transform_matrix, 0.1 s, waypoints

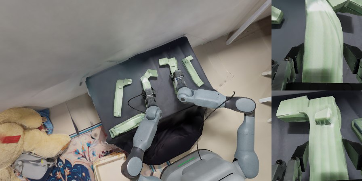R 730 -229 75, 70 -30 -65, -29 -95 12, 59. L 702 28 81, 65 -24 -72, -25 -96 9, 60. Camera 491 239 1496, 17 -9 -98, -46 -89 0
right matrix: 0.658 -0.290 0.695 0.730 -0.105 -0.949 -0.297 -0.229 0.746 0.122 -0.655 0.075; gripper: 0.059
left matrix: 0.712 -0.253 0.655 0.702 -0.124 -0.963 -0.237 0.028 0.691 0.088 -0.718 0.081; gripper: 0.060

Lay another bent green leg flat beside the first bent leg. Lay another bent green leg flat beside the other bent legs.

right matrix: 0.676 -0.194 0.711 0.715 -0.037 -0.973 -0.230 -0.243 0.736 0.129 -0.664 0.069; gripper: 0.018
left matrix: 0.722 -0.200 0.663 0.686 -0.082 -0.975 -0.205 0.003 0.688 0.094 -0.720 0.076; gripper: 0.019
